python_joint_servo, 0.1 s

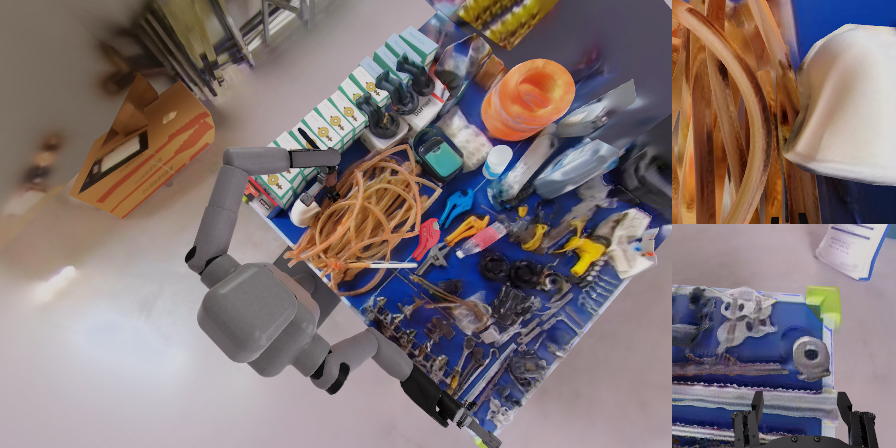R joints 19 24 85 -74 -16 52 -4, 108 -842 79, 0 -72 -70, -100 0 0, 70. L joints -85 28 121 -62 16 -57 -35, 423 136 40, -22 -26 -94, -2 96 -26, 18. Camera 231 -52 1217, 10 9 -99, 65 -76 0
right.servo_j([0.328, 0.416, 1.485, -1.292, -0.275, 0.900, -0.063])
right.gripper.move(0.070)
left.servo_j([-1.477, 0.487, 2.119, -1.084, 0.278, -1.001, -0.612])
left.gripper.move(0.018)

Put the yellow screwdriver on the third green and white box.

left.servo_j([-1.460, 0.478, 2.115, -1.074, 0.290, -0.993, -0.602])
left.gripper.move(0.017)
